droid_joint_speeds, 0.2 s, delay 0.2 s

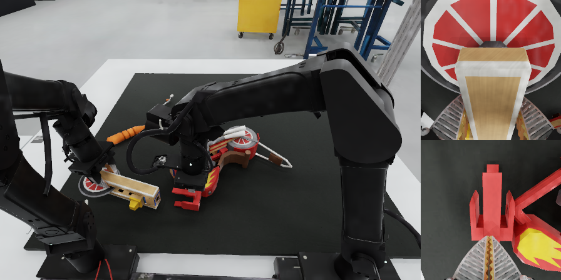R joints 68 110 85 -58 1 -19, 156 63 102, 6 8 -99, 99 -9 5, 0. L joints 13 78 46 -62 12 -62, 188 295 89, -4 -21 -98, 97 -25 1, 31. Camera -195 -3 566, 75 4 -66, 4 -100 -1

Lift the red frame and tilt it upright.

[0.01, 0.00, 0.00, -0.01, 0.01, 0.00, 0.99, 0.00, 0.00, -0.11, 0.11, 0.00, -0.02, 1.00]
